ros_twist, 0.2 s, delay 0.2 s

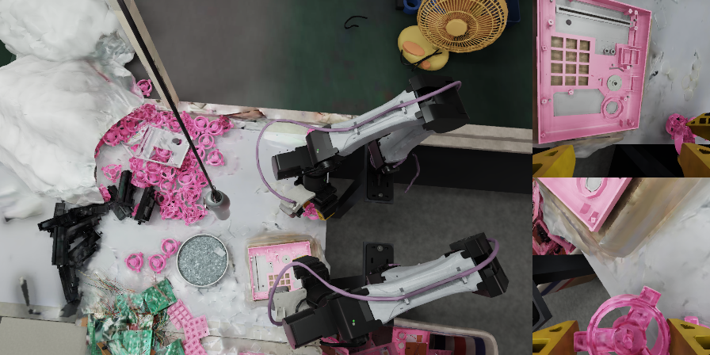R 186 -5 78, -11 54 -83, 72 -54 -44, 51. L 215 171 160, 34 -39 -85, 28 -82 49, 62. Camera 295 203 1088, 2 -27 -96, -100 -8 0

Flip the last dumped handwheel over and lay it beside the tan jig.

right_twist: {linear: {x: -0.005, y: 0.017, z: -0.034}, angular: {x: -0.16, y: -0.42, z: 0.56}}
right_gripper: {position: 0.041}
left_twist: {linear: {x: 0.003, y: -0.002, z: 0.000}, angular: {x: 0.00, y: 0.00, z: 0.00}}
left_gripper: {position: 0.063}
